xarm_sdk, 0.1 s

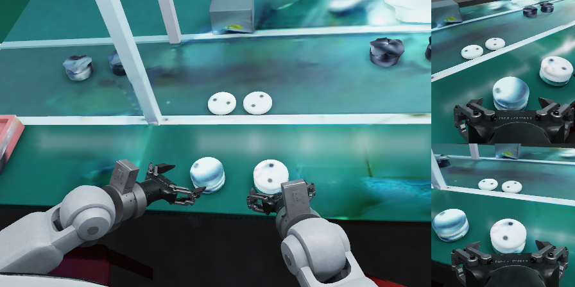R 450 -195 77, 76 21 -62, 26 -97 -1, 102. L 465 7 79, 66 -44 -61, -56 -83 -1, 102. Camera 1 -200 855, 58 16 -80, 10 -99 -12
right.set_servo_cartesian([450.0, -194.8, 77.0, -179.2, -51.9, 14.5])
right.set_gripper_position(850)
left.set_servo_cartesian([465.3, 6.7, 79.2, -179.5, -52.3, -34.8])
left.set_gripper_position(850)

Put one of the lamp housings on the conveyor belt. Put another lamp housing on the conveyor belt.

right.set_servo_cartesian([457.3, -193.8, 71.3, -179.4, -51.9, 14.7])
left.set_servo_cartesian([470.7, 2.1, 73.5, -179.7, -52.4, -34.6])
